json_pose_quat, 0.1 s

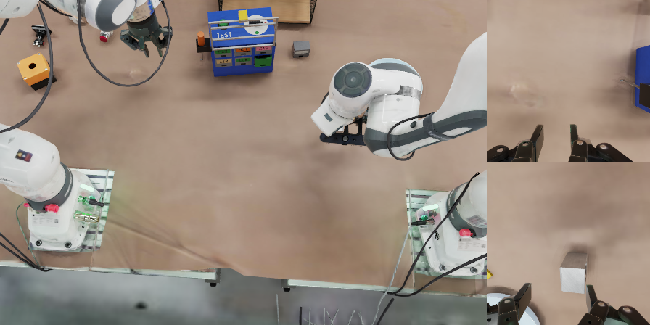R 237 -229 85, 22 -17 -96, 8 99 -15, 64. L 390 309 142, 0 0 -100, 15 -99 0, 29. Camera -250 19 1061, 34 2 -94, 6 -100 0
{"right": {"position": [0.237, -0.229, 0.085], "rotation": [0.113, 0.031, 0.990, -0.080], "gripper": 0.064}, "left": {"position": [0.390, 0.309, 0.142], "rotation": [0.001, -0.997, -0.077, -0.001], "gripper": 0.029}}

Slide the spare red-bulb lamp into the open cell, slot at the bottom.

{"right": {"position": [0.226, -0.218, 0.070], "rotation": [0.227, 0.031, 0.971, -0.074]}, "left": {"rotation": [0.001, -0.997, -0.076, -0.002], "gripper": 0.030}}
